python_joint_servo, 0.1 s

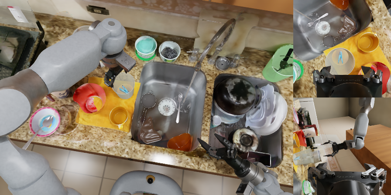R joints -40 -6 -45 123 -37 28 58, 319 -156 493, 45 85 28, 6 -34 94, 101. L joints 109 66 -58 -85 -50 -2 69, 511 205 439, 0 0 -100, -87 50 0, 85. Camera 162 33 1265, 33 5 -94, 16 -99 0
right.servo_j([-0.700, -0.104, -0.777, 2.149, -0.649, 0.488, 1.011])
right.gripper.move(0.101)
left.servo_j([1.899, 1.152, -1.006, -1.482, -0.866, -0.034, 1.204])
left.gripper.move(0.085)

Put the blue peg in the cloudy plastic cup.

right.gripper.move(0.102)
left.servo_j([1.863, 1.142, -1.005, -1.498, -0.869, -0.034, 1.225])
left.gripper.move(0.101)
